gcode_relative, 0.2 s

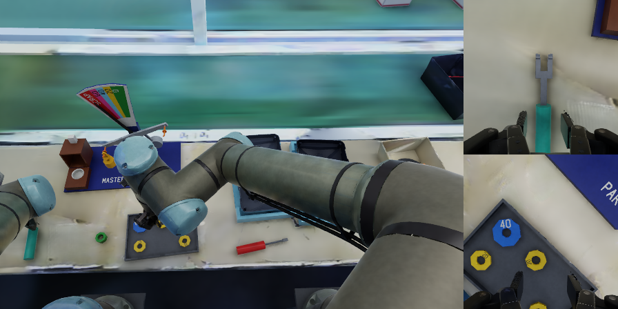R 265 150 64, 0 -1 -100, 74 -67 0, 54. L 242 525 53, 0 0 -100, 19 -98 0, 43. Camera 4 1 799, 53 -5 -85, -3 -100 4

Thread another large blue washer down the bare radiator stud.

T1 G91 G1 X-8.1 Y42.3 Z-7.7 A0.2 B0.0 C4.5 S54.1
T2 G91 G1 X0.0 Y0.0 Z0.0 A0.0 B0.0 C0.0 S42.0
